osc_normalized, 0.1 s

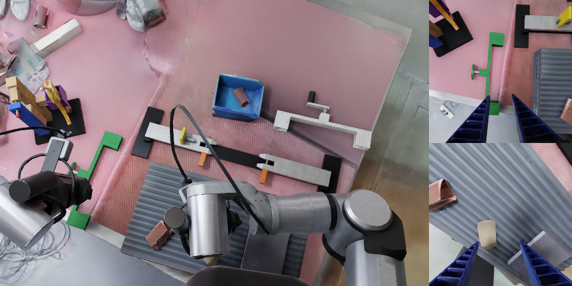R 236 35 133, 6 3 -100, 58 -81 1, 66. L 310 354 188, 44 -2 -90, -5 -100 0, 36. Camera 137 17 1105, 31 4 -95, 13 -99 0

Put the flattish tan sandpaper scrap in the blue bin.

[-0.023, 0.002, -0.005, -0.010, 0.003, -0.005, -0.29, 0.000, 0.000, 0.000, 0.000, 0.000, 0.000, 0.28]
